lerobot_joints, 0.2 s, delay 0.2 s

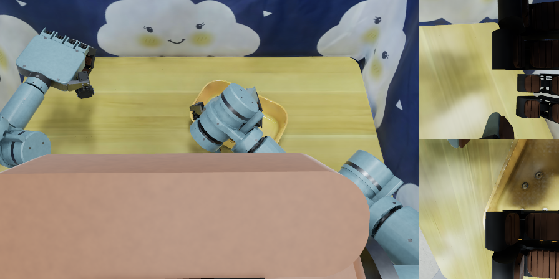R joints 151 -118 -127 -48 -25 88 31, 401 -82 70, -63 -18 -76, -67 62 41, 144, tips -77 -43 123, -127 -205 90, -99 -215 88, -14 -82 62, 5 -92 53. L joints -31 104 -118 121 -12 -87 32, 507 273 166, 2 16 -99, 100 8 3, 20, tips -72 82 101, -70 109 105, -48 122 106, -12 82 60, 8 91 52. Camera 8 -14 846, 44 -2 -90, -1 -100 1
{"right_j1.pos": 150.7, "right_j2.pos": -118.4, "right_j3.pos": -126.7, "right_j4.pos": -47.8, "right_j5.pos": -25.2, "right_j6.pos": 87.9, "right_j7.pos": 30.5, "right_grip.pos": 99, "right_thumb_x.pos": -77.4, "right_thumb_y.pos": -43.1, "right_thumb_z.pos": 123.4, "right_index_x.pos": -126.6, "right_index_y.pos": -205.5, "right_index_z.pos": 89.8, "right_middle_x.pos": -99.2, "right_middle_y.pos": -215.2, "right_middle_z.pos": 88.5, "right_ring_x.pos": -14.1, "right_ring_y.pos": -81.7, "right_ring_z.pos": 62.2, "right_little_x.pos": 5.4, "right_little_y.pos": -92.3, "right_little_z.pos": 53.3, "left_j1.pos": -31.2, "left_j2.pos": 104.2, "left_j3.pos": -117.9, "left_j4.pos": 120.5, "left_j5.pos": -12.1, "left_j6.pos": -86.9, "left_j7.pos": 32.5, "left_grip.pos": 14, "left_thumb_x.pos": -71.8, "left_thumb_y.pos": 82.0, "left_thumb_z.pos": 100.5, "left_index_x.pos": -69.8, "left_index_y.pos": 108.8, "left_index_z.pos": 105.1, "left_middle_x.pos": -48.0, "left_middle_y.pos": 121.9, "left_middle_z.pos": 105.9, "left_ring_x.pos": -12.1, "left_ring_y.pos": 81.9, "left_ring_z.pos": 59.7, "left_little_x.pos": 8.3, "left_little_y.pos": 91.3, "left_little_z.pos": 52.0}

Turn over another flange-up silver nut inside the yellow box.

{"right_j1.pos": 150.8, "right_j2.pos": -118.6, "right_j3.pos": -126.8, "right_j4.pos": -46.6, "right_j5.pos": -25.1, "right_j6.pos": 87.4, "right_j7.pos": 30.8, "right_grip.pos": 100, "right_thumb_x.pos": -77.0, "right_thumb_y.pos": -43.3, "right_thumb_z.pos": 123.3, "right_index_x.pos": -126.7, "right_index_y.pos": -205.6, "right_index_z.pos": 89.6, "right_middle_x.pos": -99.2, "right_middle_y.pos": -215.2, "right_middle_z.pos": 88.5, "right_ring_x.pos": -14.1, "right_ring_y.pos": -81.4, "right_ring_z.pos": 61.6, "right_little_x.pos": 5.4, "right_little_y.pos": -92.1, "right_little_z.pos": 52.8, "left_j1.pos": -31.2, "left_j2.pos": 104.2, "left_j3.pos": -117.9, "left_j4.pos": 120.5, "left_j5.pos": -12.1, "left_j6.pos": -86.9, "left_j7.pos": 32.5, "left_grip.pos": 15, "left_thumb_x.pos": -72.3, "left_thumb_y.pos": 82.3, "left_thumb_z.pos": 100.3, "left_index_x.pos": -69.8, "left_index_y.pos": 108.9, "left_index_z.pos": 105.1, "left_middle_x.pos": -48.1, "left_middle_y.pos": 122.2, "left_middle_z.pos": 106.0, "left_ring_x.pos": -12.1, "left_ring_y.pos": 82.1, "left_ring_z.pos": 60.2, "left_little_x.pos": 8.3, "left_little_y.pos": 91.3, "left_little_z.pos": 52.1}
